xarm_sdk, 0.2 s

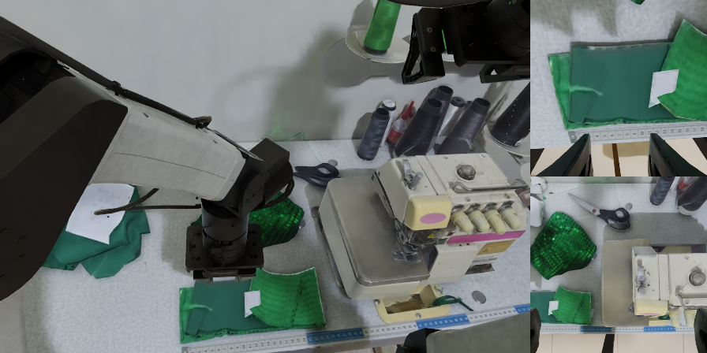R 273 -265 423, 50 0 -87, 0 -100 0, 98. L 215 -11 107, 3 -2 -100, -6 -100 1, 37. Camera -81 28 656, 66 -18 -73, -15 -98 10
right.set_servo_cartesian([273.5, -264.8, 422.7, -180.0, -30.0, 0.1])
right.set_gripper_position(846)
left.set_servo_cartesian([214.7, -11.2, 106.8, 179.2, -1.9, -3.3])
left.set_gripper_position(322)

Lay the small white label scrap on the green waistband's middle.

right.set_servo_cartesian([273.6, -264.8, 422.8, -180.0, -30.0, 0.1])
right.set_gripper_position(850)
left.set_servo_cartesian([218.6, 30.8, 133.5, 180.0, -4.6, -4.9])
left.set_gripper_position(324)
